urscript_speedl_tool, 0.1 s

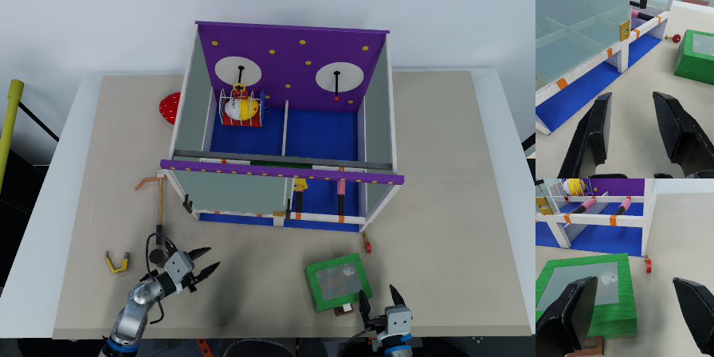R 239 927 105, -14 30 94, 99 3 14, 69. L -144 895 179, 76 35 55, 59 0 -81, 37. Camera 1044, -1 92 39, 100 1 0

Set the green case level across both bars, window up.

speedl(in_tool([-0.069, -0.051, -0.090, 0.09, 0.03, -0.06]), a=5) # right
rq_move(39) # right
speedl(in_tool([0.000, 0.000, 0.000, 0.00, 0.00, 0.00]), a=5) # left
rq_move(146) # left
